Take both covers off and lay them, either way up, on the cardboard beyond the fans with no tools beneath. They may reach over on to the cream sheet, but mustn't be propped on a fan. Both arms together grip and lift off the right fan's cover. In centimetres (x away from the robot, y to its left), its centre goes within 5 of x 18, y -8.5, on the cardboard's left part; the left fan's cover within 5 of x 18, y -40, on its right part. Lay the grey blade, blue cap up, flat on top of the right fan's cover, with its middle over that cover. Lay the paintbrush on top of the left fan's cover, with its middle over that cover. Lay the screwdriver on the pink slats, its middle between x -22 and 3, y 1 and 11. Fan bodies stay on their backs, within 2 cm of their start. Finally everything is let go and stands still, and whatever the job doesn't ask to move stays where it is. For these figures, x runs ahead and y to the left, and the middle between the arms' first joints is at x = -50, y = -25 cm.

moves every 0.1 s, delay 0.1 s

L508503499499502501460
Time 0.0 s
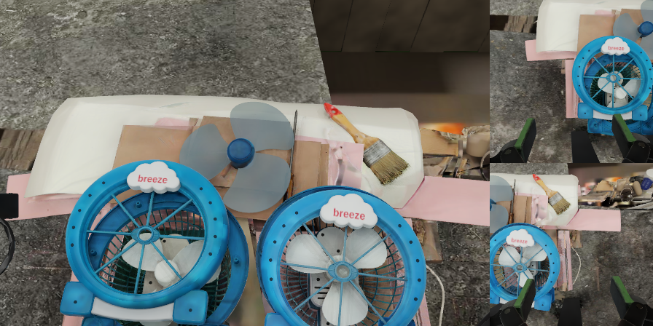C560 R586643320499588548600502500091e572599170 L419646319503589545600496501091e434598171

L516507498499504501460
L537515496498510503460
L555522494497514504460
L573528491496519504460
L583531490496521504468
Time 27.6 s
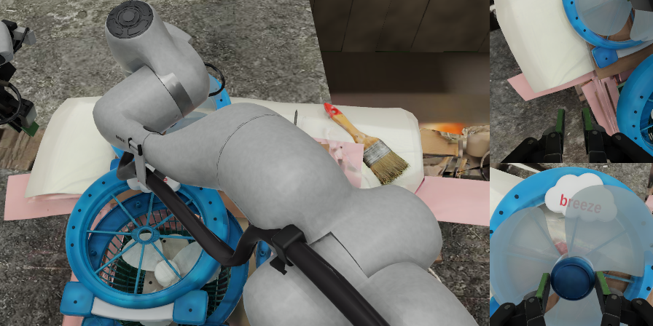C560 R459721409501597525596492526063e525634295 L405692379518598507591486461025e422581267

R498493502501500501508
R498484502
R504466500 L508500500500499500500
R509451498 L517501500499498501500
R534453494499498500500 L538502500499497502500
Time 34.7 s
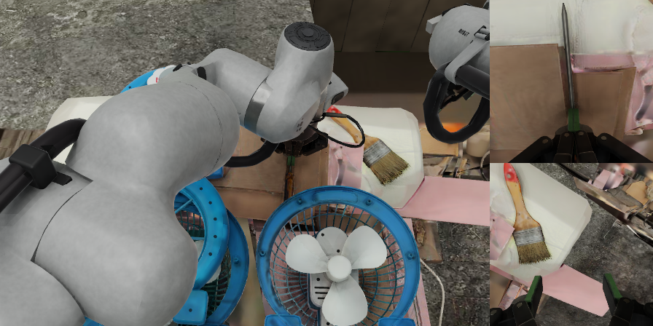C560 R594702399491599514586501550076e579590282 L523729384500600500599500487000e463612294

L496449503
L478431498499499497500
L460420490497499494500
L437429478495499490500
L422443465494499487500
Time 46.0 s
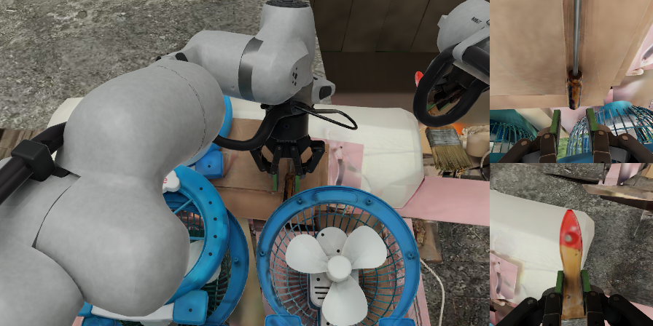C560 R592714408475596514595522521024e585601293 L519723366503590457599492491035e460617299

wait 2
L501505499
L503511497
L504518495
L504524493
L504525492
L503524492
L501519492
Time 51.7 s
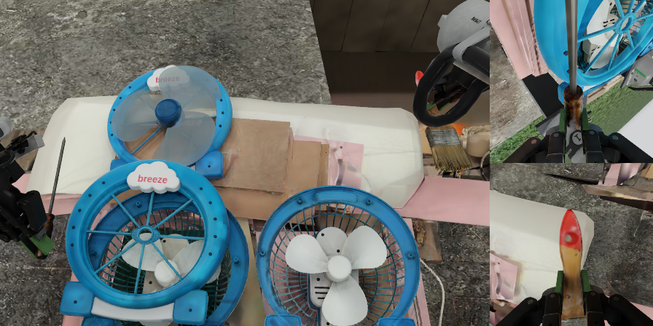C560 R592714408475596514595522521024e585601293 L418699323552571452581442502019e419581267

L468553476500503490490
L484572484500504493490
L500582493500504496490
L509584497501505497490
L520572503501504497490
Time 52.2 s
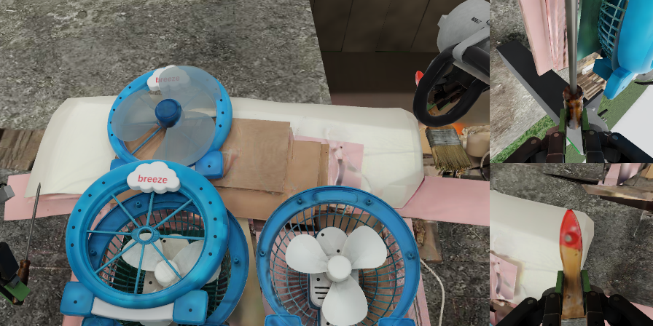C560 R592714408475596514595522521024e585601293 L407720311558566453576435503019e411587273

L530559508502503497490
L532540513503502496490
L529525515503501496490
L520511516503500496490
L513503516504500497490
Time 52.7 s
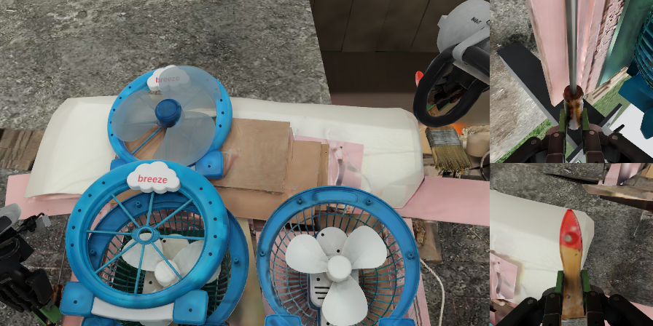C560 R592714408475596514595522521024e585601293 L415740308557565450576435502019e408596284

L508499516504500497490
L508498516504500497490
L508498515503500496490
L508498515503500496490
L507498514503500497490
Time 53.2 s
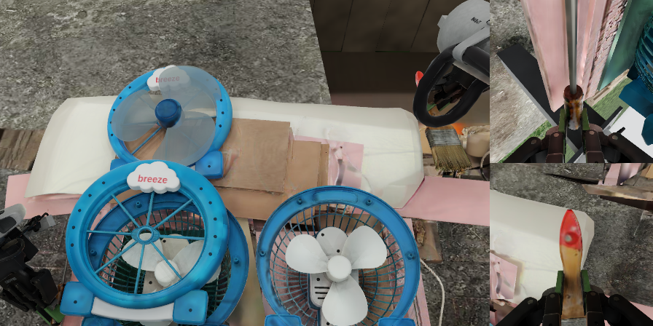C560 R592714408475596514595522521024e585601293 L416741309557565450576435502019e409596285

L504498511502500498490
L501499507
L499500503
hold
hold
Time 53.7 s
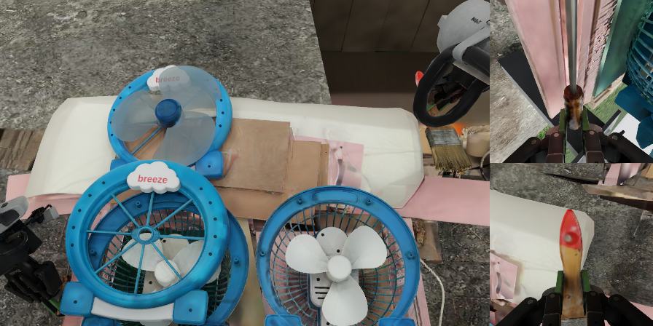C560 R592714408475596514595522521024e585601293 L417740312558566452575434499019e409596285

L500500498
L501500498
L501499499
hold
hold
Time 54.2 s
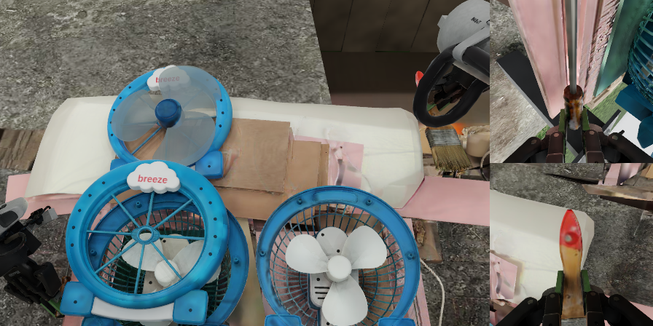C560 R592714408475596514595522521024e585601293 L417741312559565452574433500019e408597285

hold
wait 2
L502505501
L505510502
L507514502
L508518502
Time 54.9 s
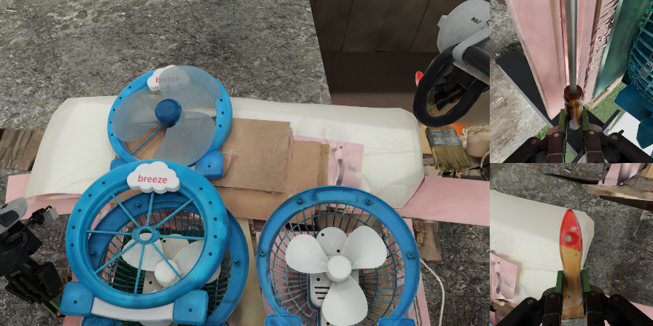C560 R592714408475596514595522521024e585601293 L418741312559565452574433500019e408597285

L507517501
L505515501
L502511501
L500508502
L499506503502500502514
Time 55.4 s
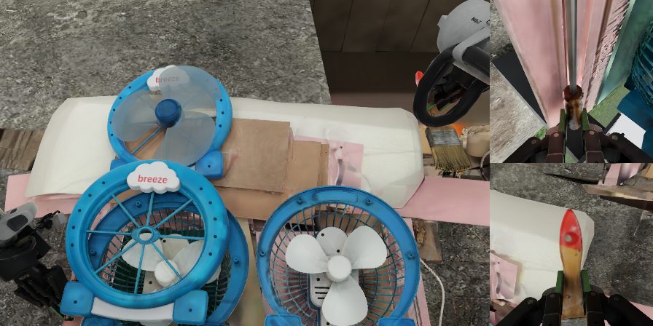C560 R592714408475596514595522521024e585601293 L420745311560563451573432501019e408600288

L499505503502500502512
L500504502501500501512
L501503500
L501503499
L500502499
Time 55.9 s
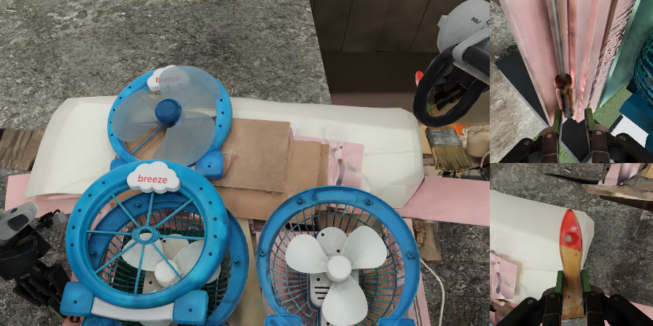C560 R592714408475596514595522521024e585601293 L420746312559565452574433500031e408600288

hold
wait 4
L494494503
L490488508
L481474516
L474460522
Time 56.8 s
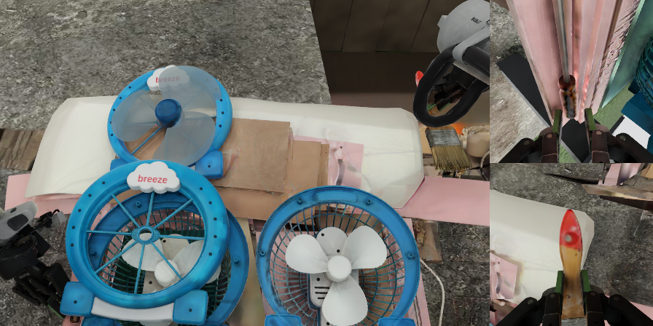C560 R592714408475596514595522521024e585601293 L419746313559565452574433500031e408600288

L474440522504499504493
L475426518507499509493
L482412509511498514500
L490403499513497518500
L498399490514496520500
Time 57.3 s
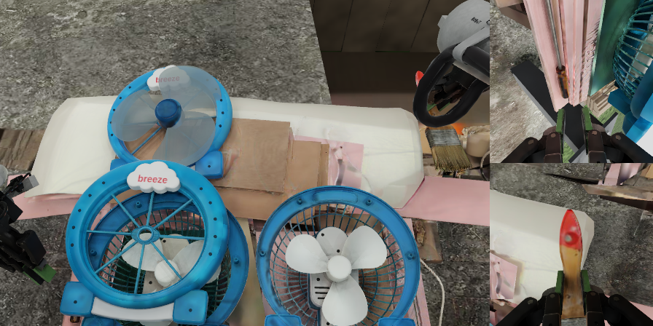C560 R592714408475596514595522521024e585601293 L410728325556573461578438496024e411591278

L502400485516496522500
L520413483519495524500
L535425482521493526500
L558451480521493526500
L572473478520493526500
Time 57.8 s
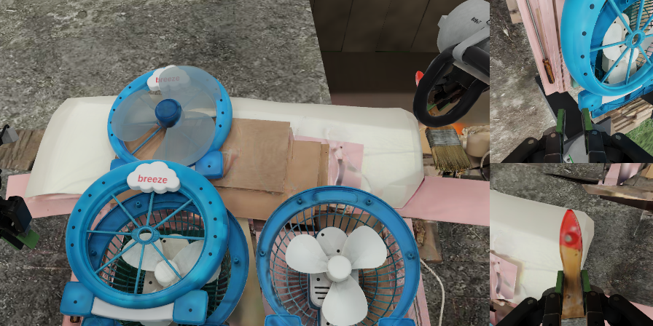C560 R592714408475596514595522521024e585601293 L416695327539590482591459490024e426574244

L578490477519493525500
L578499478519493524500
L567509482518493522500
L557517487517493520500
L536529493512494514500
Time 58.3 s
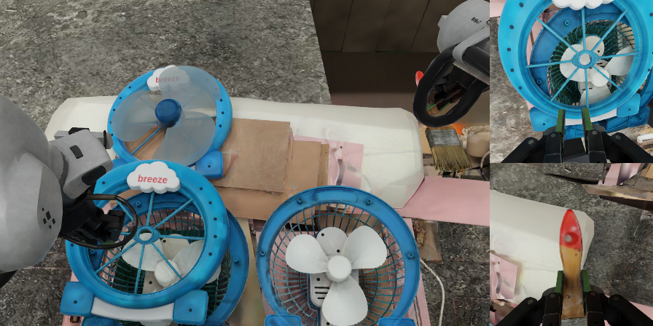C560 R592714408475596514595522521024e585601293 L448692325513599504599488489024e439573217

L520538498508495509500
L504537502504497505500
L499533504501497503500
L498522504500498503500
L499512503500498503500
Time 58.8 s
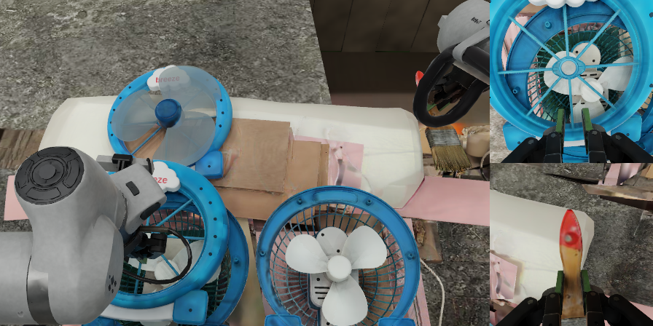C560 R592714408475596514595522521024e585601293 L456703324505599512600496492024e441573218

L498505503500499503500
L498501503501499503500
L497499503501499503500
L497499503501499503500
L498499502
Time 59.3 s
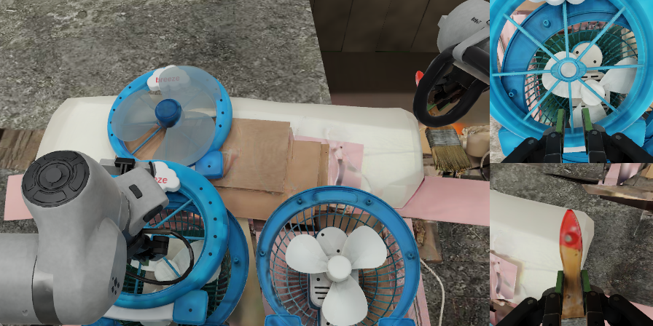C560 R592714408475596514595522521024e585601293 L456705324504599512600497492024e441573222

L498499502
L499499502
hold
hold
hold
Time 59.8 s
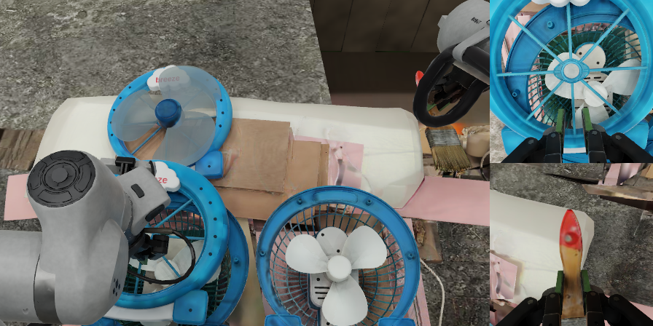C560 R592714408475596514595522521024e585601293 L456705324502599513600499493024e442573222

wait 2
L501507501
L501513503
L501520505
L501526505
L501527504
L502526503
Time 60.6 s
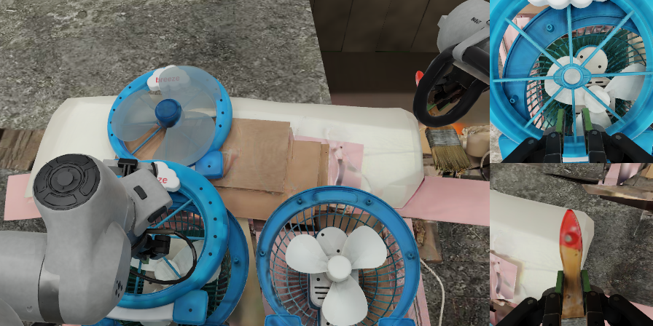C560 R592714408475596514595522521024e585601293 L456709326502599513600499493024e441572227

L502520501
L501515500
L501509500
L500505501
L500503501500500500476
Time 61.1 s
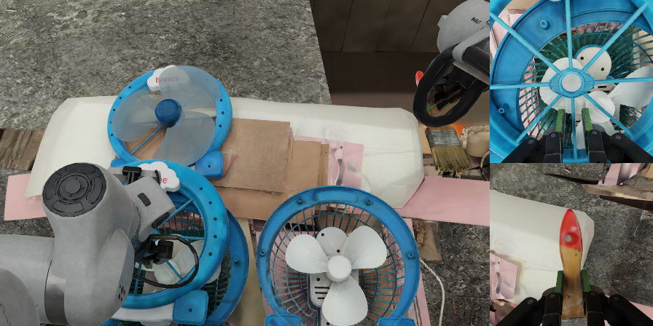C560 R592714408475596514595522521024e585601293 L456715326502599512600499493024e440572235

L500502501500500500476
L500502500500500500480
L500502500500500500490
hold
hold
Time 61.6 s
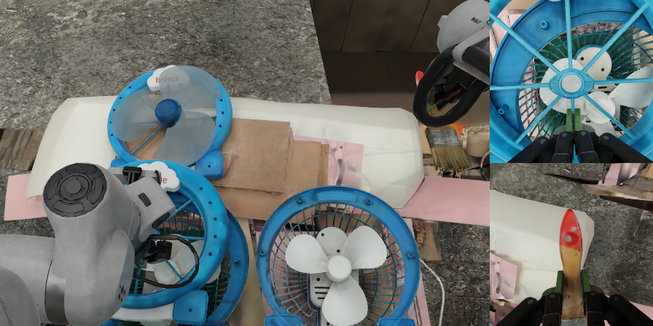C560 R592714408475596514595522521024e585601293 L456715326502599512600499493004e440572235

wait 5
L500493501
L500484502
L502468506
L502453510
L510453529500499500496
L518459544
L526475561500498500496
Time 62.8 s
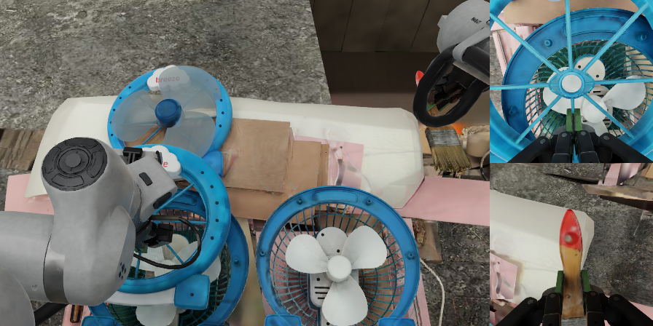C560 R592714408475596514595522521024e585601293 L458706332502599513600499493004e441572233

L531490572498497500496
L536502580496497499496
L539509585495497499496
L541512588494497498496
L541512589495497498496
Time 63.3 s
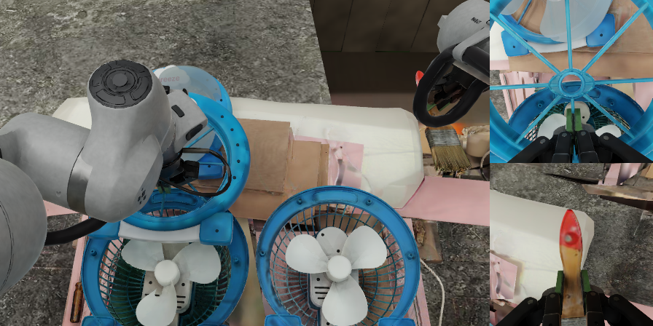C560 R592714408475596514595522521024e585601293 L466701354499599516600501495004e438574249

L549511584495496499496
L556510579495496500496
L568510565496497503496
L577509555496498505496
L584509537496499507496
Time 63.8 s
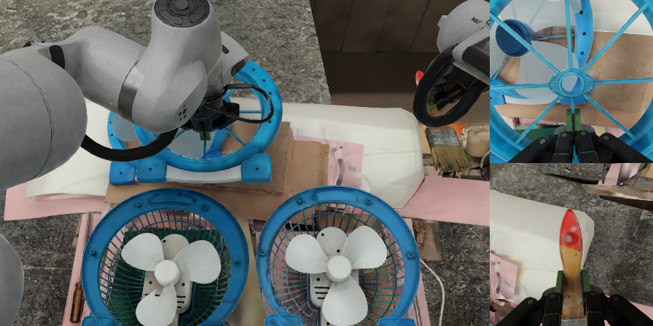C560 R592714408475596514595522521024e585601293 L484704385501599512600499500004e437589280

L588508525497500508496
L589507513498500509496
L589505507498500509496
L581509503498500509496
L573513502498500509496
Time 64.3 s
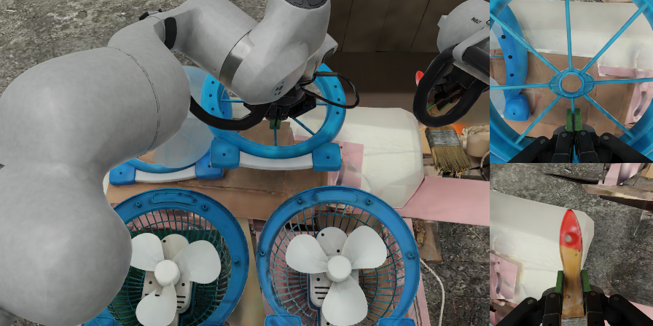C560 R592714408475596514595522521024e585601293 L517707391493599509600507500004e452605293

L553525501499500507496
L538534500499500505496
L521534500500500503496
L510528500
L504514502
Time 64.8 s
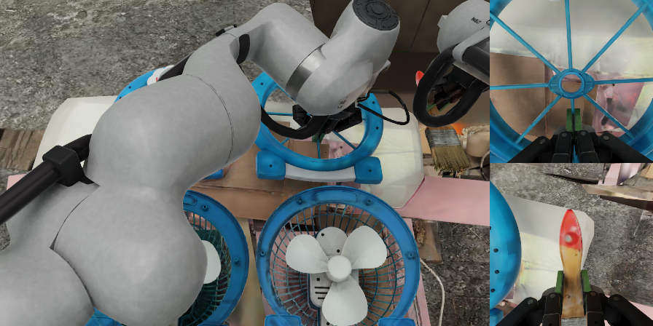C560 R592714408475596514595522521024e585601293 L534718390488599507599512501004e466620297

L503503503
L504496503501502502496
L505494501501502502496
L504495500501503502496
L504496499501503502496
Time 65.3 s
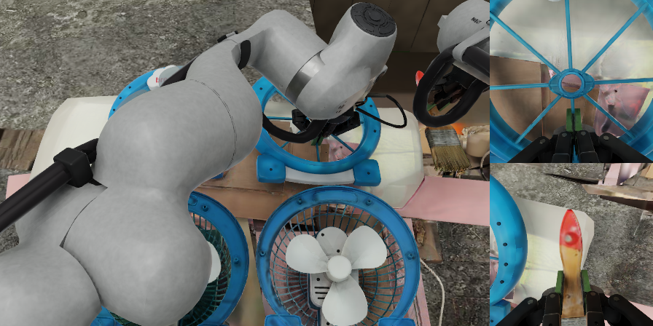C560 R592714408475596514595522521024e585601293 L535721391488599507599512502004e466623298

L503497498500503502496
L501498498
L499498498
L498499499
L498500500
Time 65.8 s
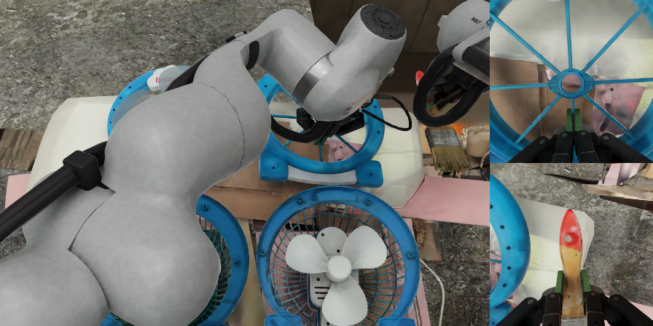C560 R592714408475596514595522521024e585601293 L536720391486599509599514500004e468623297

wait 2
L501501498
L501501498
L501500498
L501500498
hold
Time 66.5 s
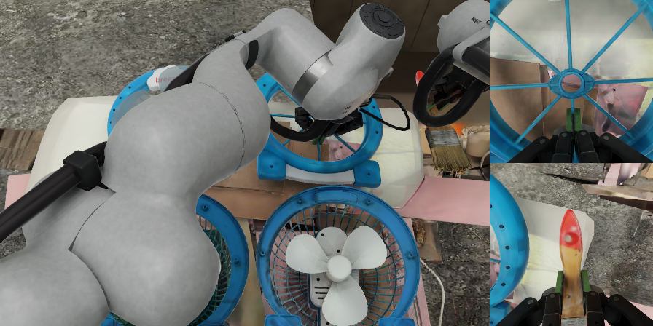C560 R592714408475596514595522521024e585601293 L535720391486599508599514499004e468623298

hold
hold
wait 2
L502505500
L504510500
L505515501
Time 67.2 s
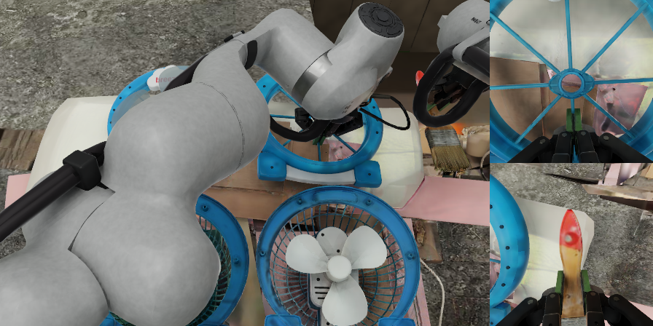C560 R592714408475596514595522521024e585601293 L535720390486599508599514500004e468623298

L506519501
L506519502
L505517503
L504513503
L503509502
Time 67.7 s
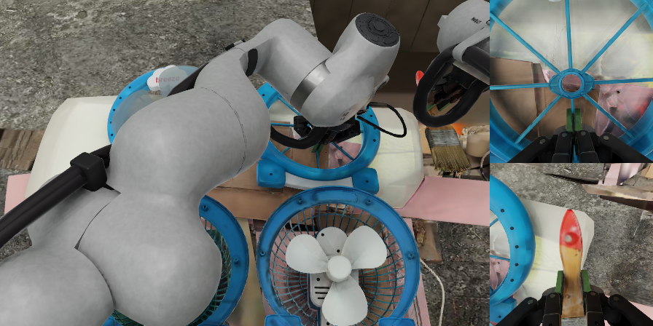C560 R592714408475596514595522521024e585601293 L535725389486599506599514499004e468626299

L502505503503500500520
L502503503503500500520
L502502503503500500520
L501502503503500500515
L502494501503500500505
